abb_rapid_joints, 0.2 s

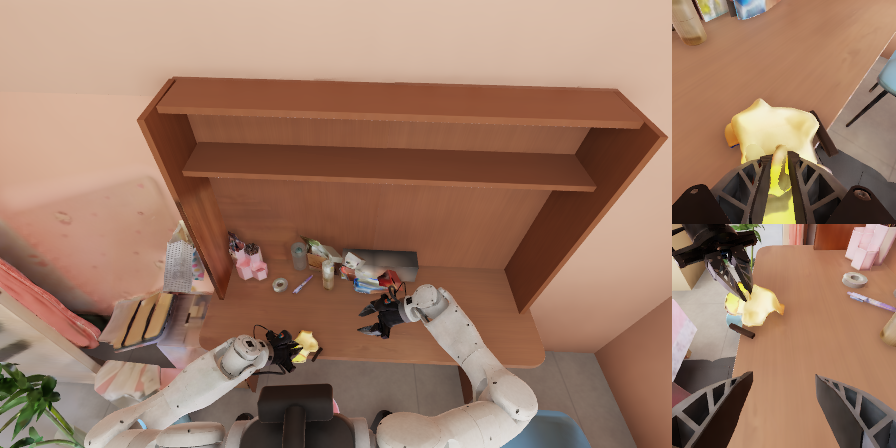R joints -42 -26 31 -88 39 7 63, 424 -166 105, 8 78 -62, 100 -10 0, 49. L joints 70 -34 -40 -120 -45 42 -5, 370 50 40, 40 -58 -71, -82 -57 0, 11. Camera -119 -59 1170, 68 -2 -73, -2 -100 1
T_ROB_R: MoveAbsJ [-41.8,-25.7,31.0,-88.0,38.5,7.3,62.5], vmax, fine, tool0;
T_ROB_R: g_MoveTo 49.3;
T_ROB_L: MoveAbsJ [69.6,-34.2,-40.3,-120.0,-44.8,42.3,-4.7], vmax, fine, tool0;
T_ROB_L: g_MoveTo 10.8;

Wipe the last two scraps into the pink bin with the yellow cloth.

T_ROB_R: g_MoveTo 49.9;
T_ROB_L: MoveAbsJ [64.6,-33.5,-36.8,-116.8,-39.7,39.4,-15.7], vmax, fine, tool0;
T_ROB_L: g_MoveTo 0.0;
